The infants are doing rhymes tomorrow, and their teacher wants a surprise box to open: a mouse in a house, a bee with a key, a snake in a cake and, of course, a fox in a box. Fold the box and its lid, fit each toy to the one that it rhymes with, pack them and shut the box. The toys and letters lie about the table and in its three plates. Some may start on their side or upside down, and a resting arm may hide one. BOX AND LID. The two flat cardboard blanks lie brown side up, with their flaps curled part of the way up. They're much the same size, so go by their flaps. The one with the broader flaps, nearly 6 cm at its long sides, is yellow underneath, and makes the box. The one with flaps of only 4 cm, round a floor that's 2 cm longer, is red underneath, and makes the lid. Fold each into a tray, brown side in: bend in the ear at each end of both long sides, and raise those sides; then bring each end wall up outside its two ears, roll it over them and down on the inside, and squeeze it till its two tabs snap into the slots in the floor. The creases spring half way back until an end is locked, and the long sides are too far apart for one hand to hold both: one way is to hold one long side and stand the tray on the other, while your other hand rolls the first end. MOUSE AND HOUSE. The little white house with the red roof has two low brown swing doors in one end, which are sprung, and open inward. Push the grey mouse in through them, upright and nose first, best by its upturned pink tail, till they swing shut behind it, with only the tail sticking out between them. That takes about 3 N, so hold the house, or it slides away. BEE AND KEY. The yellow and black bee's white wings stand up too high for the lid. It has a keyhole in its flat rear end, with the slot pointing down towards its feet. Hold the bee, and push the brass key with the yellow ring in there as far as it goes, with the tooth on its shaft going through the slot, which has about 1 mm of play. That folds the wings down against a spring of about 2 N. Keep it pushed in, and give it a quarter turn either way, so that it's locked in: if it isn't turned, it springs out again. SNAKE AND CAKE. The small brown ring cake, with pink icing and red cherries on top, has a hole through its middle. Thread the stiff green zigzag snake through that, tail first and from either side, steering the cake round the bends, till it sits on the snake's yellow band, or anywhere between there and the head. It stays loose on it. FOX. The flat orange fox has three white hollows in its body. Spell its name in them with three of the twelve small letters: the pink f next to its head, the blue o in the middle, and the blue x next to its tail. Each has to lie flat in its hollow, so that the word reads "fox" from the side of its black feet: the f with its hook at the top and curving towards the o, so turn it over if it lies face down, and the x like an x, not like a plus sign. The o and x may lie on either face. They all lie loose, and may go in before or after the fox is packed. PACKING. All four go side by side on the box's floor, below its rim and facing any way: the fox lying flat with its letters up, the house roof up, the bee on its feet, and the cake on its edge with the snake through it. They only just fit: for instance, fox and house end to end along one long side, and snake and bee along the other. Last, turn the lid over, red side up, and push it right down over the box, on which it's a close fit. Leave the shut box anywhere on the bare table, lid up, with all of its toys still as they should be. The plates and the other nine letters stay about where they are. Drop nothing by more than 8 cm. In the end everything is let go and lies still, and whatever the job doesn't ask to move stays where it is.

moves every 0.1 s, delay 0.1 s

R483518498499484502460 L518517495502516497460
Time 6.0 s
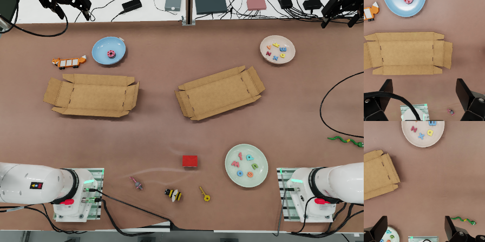C570 R632629385501599487600498499088e638561276 L407622392499600500600501491088e380562276

R465536495497469503460 L535535489504532494460
R450553494496457505460 L551550483506545492460
R442561493496451505461 L558556474507551490465
R441563492496449506477 L557555469509552491480
R443561492495449507485 L554552467510552491490
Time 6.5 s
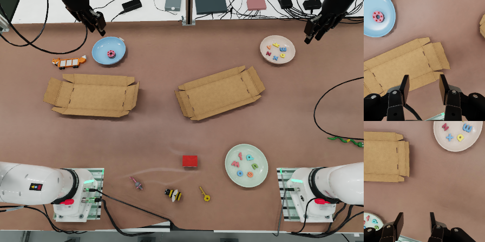C570 R618644383503599484591504541037e635562278 L422637391507600503586495448041e381561274

R445558492495449507500 L552550466512552492500
R446557493495449508500 L552549466514552492500
R446557494495449508500 L552549467515551492500
R445558494495449508500 L552549467516551492500
R445558494494449509500 L551548467518550493500
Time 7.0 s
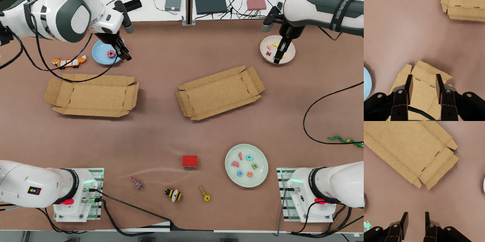C570 R596667380505598479546516587029e630565286 L444659381522597508533500405036e383561270

R446558495494449509500 L550549468520549494500
R446559496494449509500 L551551469521549495500
R446558497494449509500 L552553470522549495500
R463540501496464506500 L552555471523548496500
R479521505498479503500 L549553474523545497500
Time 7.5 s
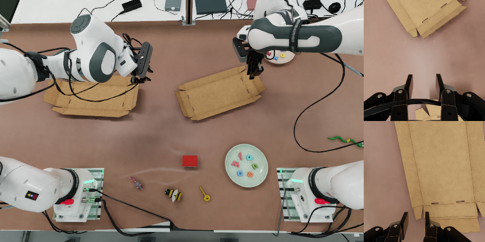C570 R577688375507597475487525596029e623570296 L462676370535593513475523406036e386561271

R493505509500490501500 L535541481518533499500
R500495510501495501500 L535541480520533499500
R501493509502496500500 L539543478523536498500
R502495505 L543553476525539498500e488538590
R503498501 L546565474526541498500e477558619
